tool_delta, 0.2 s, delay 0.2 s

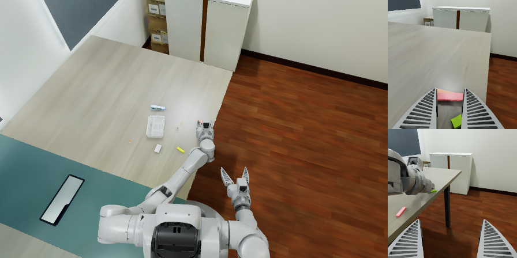R 227 1141 474, -2 40 91, 100 1 2, 111. L 84 1227 825, -2 50 87, 100 0 3, 48. Camera 1244, 2 85 53, 100 -2 0

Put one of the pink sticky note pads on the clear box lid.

R500500500500500500502 L508498495500500500495
